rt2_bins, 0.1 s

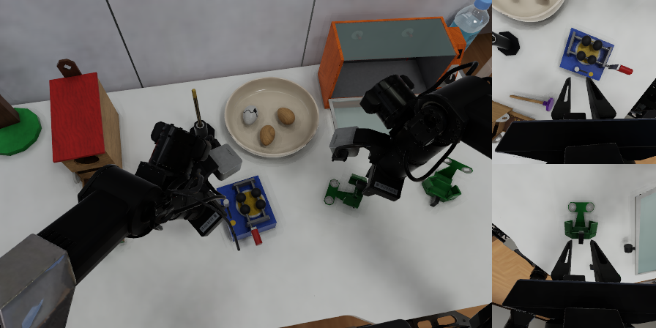R 294 -217 91, 6 11 -99, 85 -52 -1, 34. L 306 64 92, 23 -42 -88, -88 -48 0, 29. Camera 82 49 673, 44 -8 -89, -18 -98 0

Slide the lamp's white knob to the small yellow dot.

0 128 129 128 117 135 127 165 128 128 128 127 129 127 180
